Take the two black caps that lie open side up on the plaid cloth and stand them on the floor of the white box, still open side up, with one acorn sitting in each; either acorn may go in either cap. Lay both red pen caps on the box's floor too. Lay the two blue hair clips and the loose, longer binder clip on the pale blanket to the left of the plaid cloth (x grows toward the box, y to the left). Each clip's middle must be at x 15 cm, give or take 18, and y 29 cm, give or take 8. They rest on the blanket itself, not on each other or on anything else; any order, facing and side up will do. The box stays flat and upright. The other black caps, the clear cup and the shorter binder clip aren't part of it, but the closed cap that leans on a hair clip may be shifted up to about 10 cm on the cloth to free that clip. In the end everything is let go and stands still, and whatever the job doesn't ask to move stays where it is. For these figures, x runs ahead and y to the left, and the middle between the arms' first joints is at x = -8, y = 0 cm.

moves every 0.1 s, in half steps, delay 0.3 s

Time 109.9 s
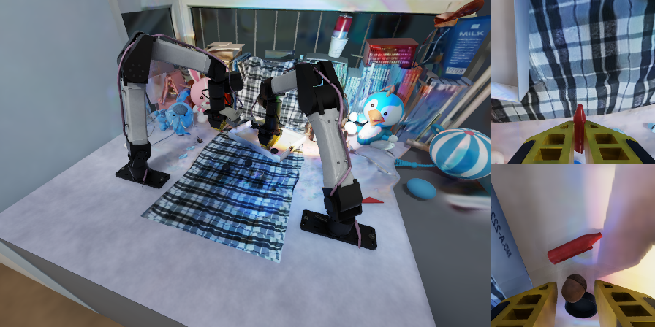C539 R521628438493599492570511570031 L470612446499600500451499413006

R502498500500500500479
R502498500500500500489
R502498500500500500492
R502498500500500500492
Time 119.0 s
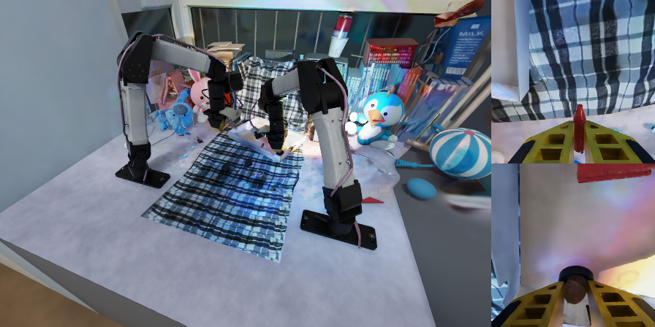C539 R531627432515598490538504592019 L470612446499600500451500413006

hold
hold
R498486502
R495472503
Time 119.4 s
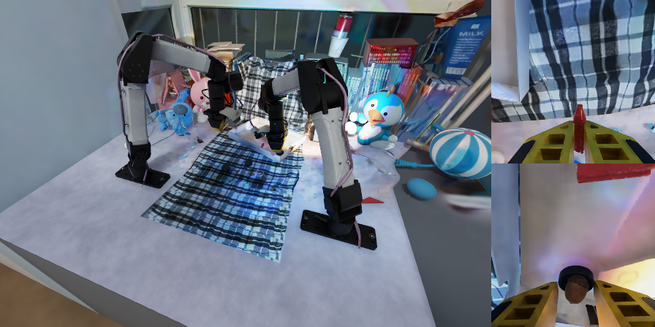C539 R531627432515598490538504592029 L470612446499600500451500413006

R490446506
R490424508
R493406503
R496398491
R528422459499522504510 L521498507500506500494
R559450429506544510510 L544498512500510500494
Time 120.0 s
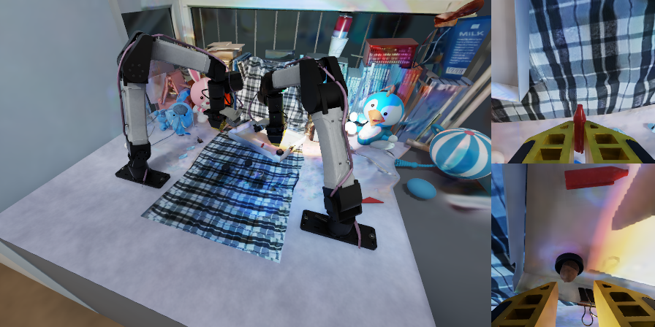C539 R530619435514599493538502592029 L470612446499600500451500413006

R600476393514572520522 L596500528500522500494
R619484397528592529516 L637512537497532503494
R612490418538596533521 L646540532494534507494
R593492439540590533512 L634560526494530509494
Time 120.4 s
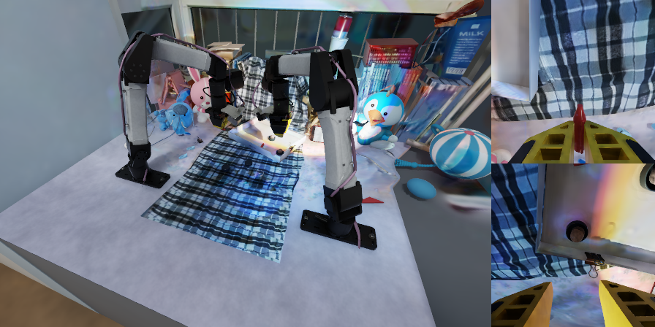C539 R535606427512599493547501588042 L473609448501600502450502413006

R558500470533566528511 L582576510493518513494
R536506487521548523505 L547584500493510513494
R511510507513526515500 L512582490493506511494
R497512516508514512500 L504576491494504507494
